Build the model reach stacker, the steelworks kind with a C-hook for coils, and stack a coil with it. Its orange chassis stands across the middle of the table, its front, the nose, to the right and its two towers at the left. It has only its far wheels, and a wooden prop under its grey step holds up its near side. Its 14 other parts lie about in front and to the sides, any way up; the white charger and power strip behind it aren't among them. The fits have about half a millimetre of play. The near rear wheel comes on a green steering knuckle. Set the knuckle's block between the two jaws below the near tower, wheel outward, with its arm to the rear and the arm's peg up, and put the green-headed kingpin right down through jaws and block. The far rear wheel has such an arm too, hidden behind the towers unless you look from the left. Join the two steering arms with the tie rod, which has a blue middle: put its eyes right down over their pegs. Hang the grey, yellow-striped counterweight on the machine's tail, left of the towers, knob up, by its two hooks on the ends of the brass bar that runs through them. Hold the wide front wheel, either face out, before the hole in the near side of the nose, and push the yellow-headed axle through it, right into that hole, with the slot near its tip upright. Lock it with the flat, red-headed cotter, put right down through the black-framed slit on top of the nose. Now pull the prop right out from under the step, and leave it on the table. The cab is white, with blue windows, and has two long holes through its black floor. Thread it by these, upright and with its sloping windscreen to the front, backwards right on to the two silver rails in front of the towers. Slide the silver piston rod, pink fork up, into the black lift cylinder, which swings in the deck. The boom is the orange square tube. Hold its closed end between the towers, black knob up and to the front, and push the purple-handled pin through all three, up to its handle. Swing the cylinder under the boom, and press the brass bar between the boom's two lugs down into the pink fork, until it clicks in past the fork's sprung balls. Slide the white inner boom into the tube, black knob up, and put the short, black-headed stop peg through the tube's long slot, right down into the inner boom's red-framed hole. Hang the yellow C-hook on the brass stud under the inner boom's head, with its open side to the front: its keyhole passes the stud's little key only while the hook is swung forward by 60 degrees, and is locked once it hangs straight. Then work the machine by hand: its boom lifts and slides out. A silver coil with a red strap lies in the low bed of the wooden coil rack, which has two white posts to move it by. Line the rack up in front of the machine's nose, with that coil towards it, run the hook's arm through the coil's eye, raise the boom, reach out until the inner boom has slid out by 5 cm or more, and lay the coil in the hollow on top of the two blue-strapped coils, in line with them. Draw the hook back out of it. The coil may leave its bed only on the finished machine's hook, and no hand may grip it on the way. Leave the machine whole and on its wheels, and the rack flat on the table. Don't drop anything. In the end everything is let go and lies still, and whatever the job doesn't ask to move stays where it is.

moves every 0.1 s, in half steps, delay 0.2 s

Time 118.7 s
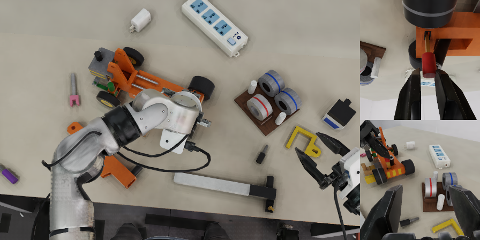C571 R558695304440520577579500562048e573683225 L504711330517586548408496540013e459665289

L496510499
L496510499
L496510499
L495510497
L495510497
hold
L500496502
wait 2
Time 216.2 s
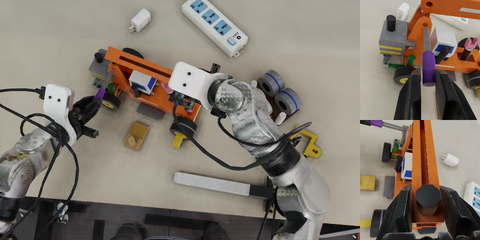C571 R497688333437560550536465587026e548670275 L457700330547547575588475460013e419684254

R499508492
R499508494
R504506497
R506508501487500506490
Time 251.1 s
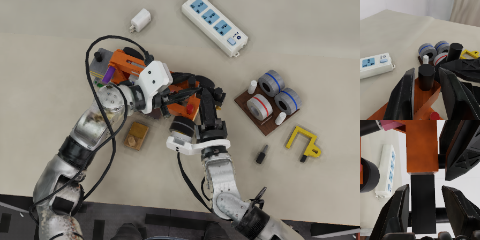C571 R513701332485500599500400500033e548702255 L507693335590525536537502407025e443689279

R504500471497502494500 L466484487
R505500467490500489500 L445478480500494498500
R507498463486500484500 L425472472499492496500
R508502458478500475500 L402476464499484494500
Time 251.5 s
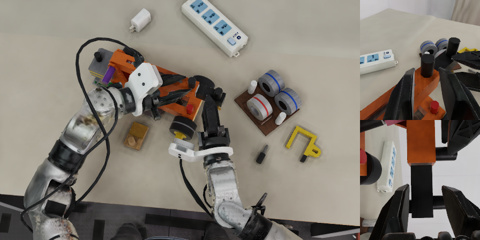C571 R514700328487502599499400501033e550702253 L502692333589525538539501408025e439689276

R506506457471502470500 L389480461501480492500
R508512460466502462500 L383488458503476492500
R509520464462502459500 L381482462507476491500
R515526465455498456500 L380476465511478492510
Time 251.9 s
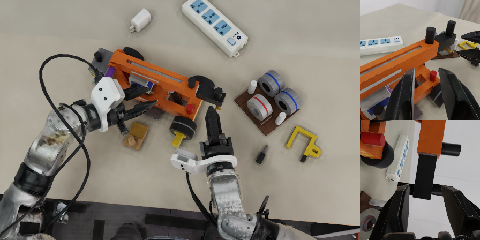C571 R516701321489518598483403516033e554699253 L483692326585526546548497412025e427688264

R520528467451498454500 L378482465512480496510
R527532466447492453500 L376486467512480498515
R529534465445488455500 L374490467512480502511
R542538466440482462500 L396492477510484503510e497502454
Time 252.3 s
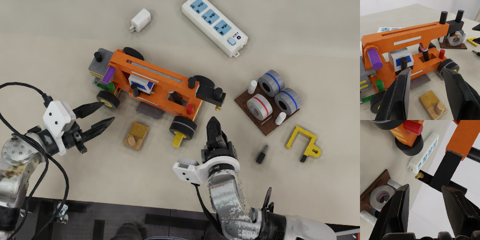C571 R519704316496545589459418540033e558691258 L462693319579523557560496420036e420687248

R542534468439478468500 L421494483511488505505e502506471
R550534471436474475500 L454498492507494505500
R548534471434470479500 L475502495501496506500
R553532474435470483500 L488504500
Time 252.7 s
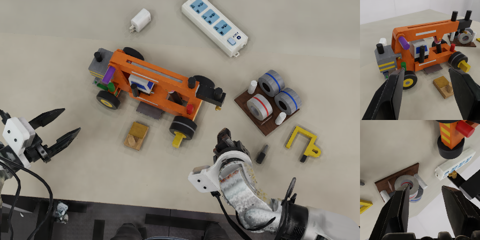C571 R526708311502572569437447557033e564680259 L446691315574519565566500425047e419687240

R555528474435470485500 L492504499
R557526476436470487500 L492506499
R563526475436472487500 L492506499
R553524478448478489500 L494504499
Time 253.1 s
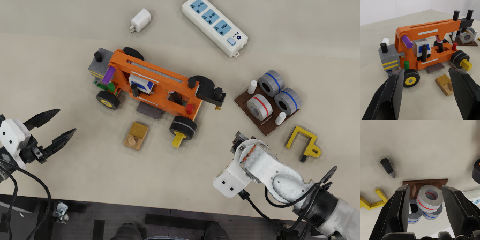C571 R535713308502592539421478557033e568671258 L445691315573519565566501425047e419687239

R540516482460486492500 L496502499
R525508490479494495500e492482511
R516502496490500499500e497482507
R510502497
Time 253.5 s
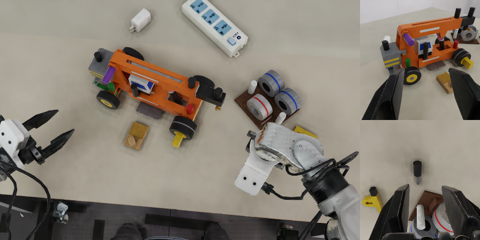C571 R542717305506599512412499548033e566668262 L444692314573520566567501426047e418687239

R508502497496504503500
R506496501
R506496501
R504496501
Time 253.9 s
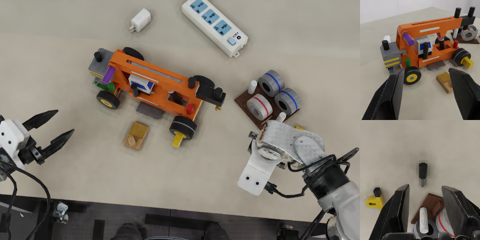C571 R543718304506599509412501547033e565666262 L444692314573520566567501426047e418687239

hold
hold
hold
hold
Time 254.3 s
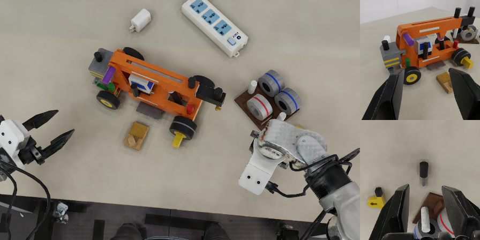C571 R544717304505599509413501549033e565666262 L444692314573520566567501426047e418687239

R501524504
R501542506502502500500
R503548506
R504544501
R504538501
